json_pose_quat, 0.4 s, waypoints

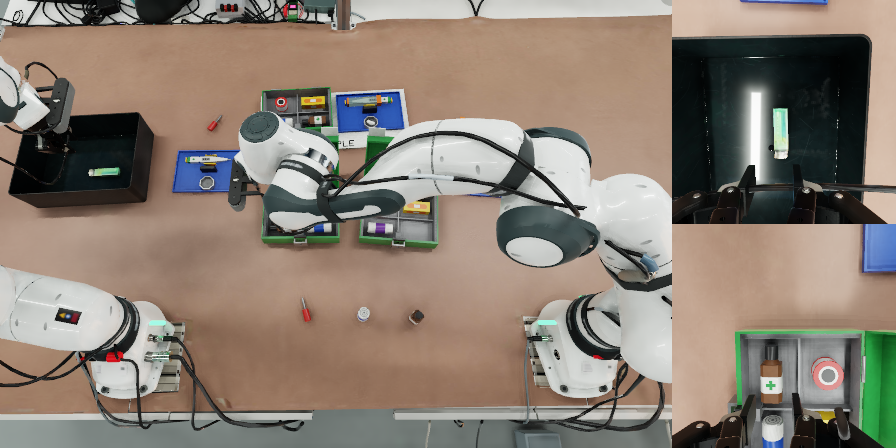R 276 168 102, -5 3 -100, 100 1 -5, 34. L 440 701 167, 0 -1 -100, -100 -5 0, 35. Camera -99 25 1034, 35 1 -94, 0 -100 -1
{"right": {"position": [0.276, 0.168, 0.102], "rotation": [0.028, -0.704, -0.709, 0.008], "gripper": 0.034}, "left": {"position": [0.440, 0.701, 0.167], "rotation": [0.001, 0.725, -0.689, 0.004], "gripper": 0.035}}

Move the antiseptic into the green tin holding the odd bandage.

{"right": {"position": [0.270, 0.176, 0.082], "rotation": [0.047, -0.708, -0.705, 0.029], "gripper": 0.035}}
